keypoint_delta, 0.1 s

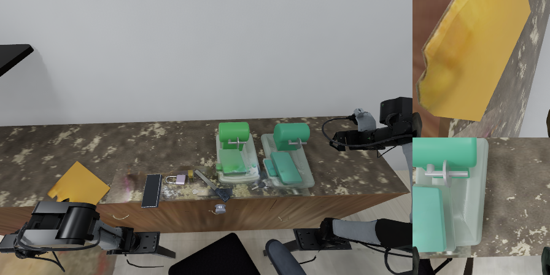R 515 521 374, 2 87 50, 100 -3 1, 98. L -614 757 200, -24 60 77, -19 -80 56, 97. Camera 838, -2 79 62, 100 3 0

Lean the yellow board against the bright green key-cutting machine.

R500500500500500500500500500 L499502500500497502503503496
